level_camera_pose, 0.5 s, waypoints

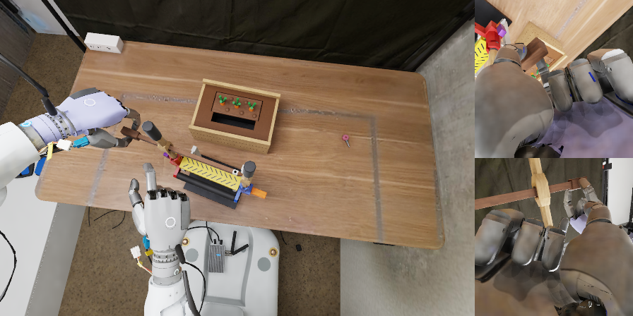R -210 526 105, -46 44 77, -63 45 -64, 32, tips -64 -139 231, -60 -181 231, -30 -142 132, -10 -145 128, 10 -152 121. L -262 568 217, 1 100 1, 33 -1 95, 15, tips -52 160 212, -52 186 215, -24 158 120, -4 160 116, 15 166 107. Camera 882, 0 96 27, 100 0 0
R447632276454544577437545436032t500500500i500500500m500500500r500500500l500500500 L434642304501600501533499595015t500500500i500500500m500500500r500500500l500500500

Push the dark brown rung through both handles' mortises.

R447632276454544577437545436035i500501500 L436642304501600501533499594000
